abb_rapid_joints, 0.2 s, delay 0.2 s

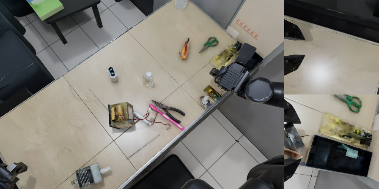R joints 83 -76 -58 -133 -138 -21 -74, 297 -515 62, 14 -40 -91, -94 -34 0, 74. L joints -90 74 -89 -102 158 41 74, 443 361 132, 17 6 -98, 32 -95 0, 32. Camera 212 -8 904, 26 -19 -95, -59 -81 0
T_ROB_R: MoveAbsJ [83.1,-76.0,-57.9,-133.1,-137.5,-21.0,-74.3], vmax, fine, tool0;
T_ROB_R: g_MoveTo 74.2;
T_ROB_L: MoveAbsJ [-90.1,74.3,-89.4,-102.1,158.1,40.9,74.1], vmax, fine, tool0;
T_ROB_L: g_MoveTo 32.2;

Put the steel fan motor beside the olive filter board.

T_ROB_R: MoveAbsJ [83.4,-74.2,-58.1,-133.7,-137.0,-20.7,-74.2], vmax, fine, tool0;
T_ROB_R: g_MoveTo 33.1;
T_ROB_L: g_MoveTo 32.1;
